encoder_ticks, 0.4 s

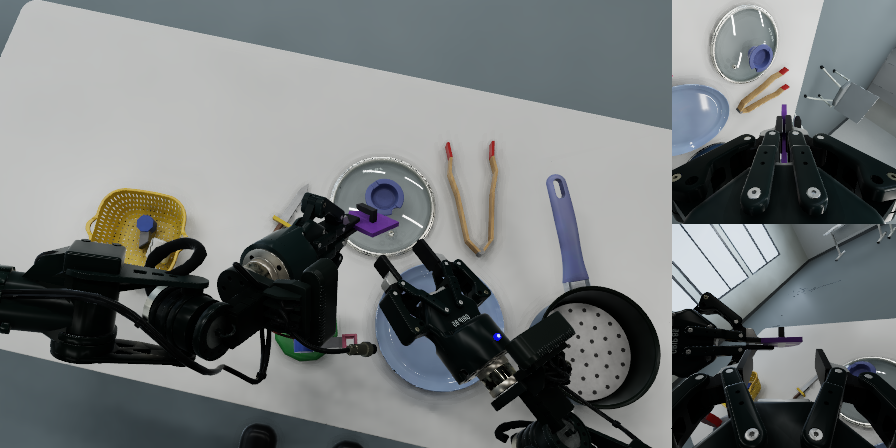R joints 42 -43 6 105 -89 -30 -2, 395 -71 241, 70 70 -14, 55 -65 -52, 65. L joints -78 21 -1 -105 125 -42 19, 422 -1 236, 64 -43 -64, 74 10 67, 6. Camera 205 -28 992, 27 5 -96, 19 -98 0
2521,1557,2112,3243,1038,1708,2023,65,1163,2292,2040,849,3474,1570,2265,6

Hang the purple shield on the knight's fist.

2549,1615,2130,3147,1081,1760,2097,66,1161,2292,2043,849,3471,1571,2267,0
